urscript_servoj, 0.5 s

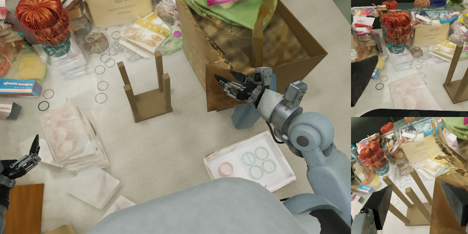R joints -94 52 60 138 77 -41 10, 438 -261 522, 88 32 -35, 18 -91 -38, 63. L joints 100 -63 -74 -135 -40 34 25, 417 337 536, 94 -24 -26, -25 -97 1, 101. Camera 90 0 1186, 36 -11 -93, -30 -96 0
servoj([-1.6353, 0.9125, 1.0387, 2.4085, 1.3480, -0.7131, 0.1791]) # right
rq_move(98) # right
servoj([1.7497, -1.1073, -1.2937, -2.3561, -0.6962, 0.5996, 0.4359]) # left
rq_move(0) # left

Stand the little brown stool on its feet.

servoj([-1.2885, 0.7298, 0.6816, 2.3731, 1.8165, -0.6161, 0.6621]) # right
rq_move(100) # right
